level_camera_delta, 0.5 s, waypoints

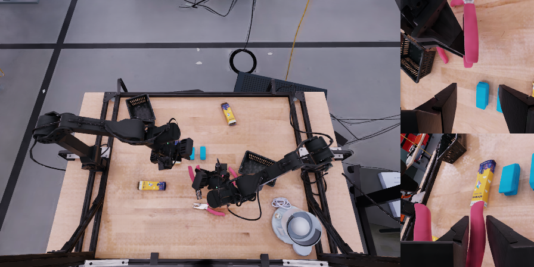R -13 935 256, -67 42 61, 66 71 23, 13. L -71 873 288, 56 82 -13, -83 56 0, 37. Camera 1034, -1 91 41, 100 1 0

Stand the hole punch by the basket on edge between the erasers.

R503496515496508509487 L495491492496503493501
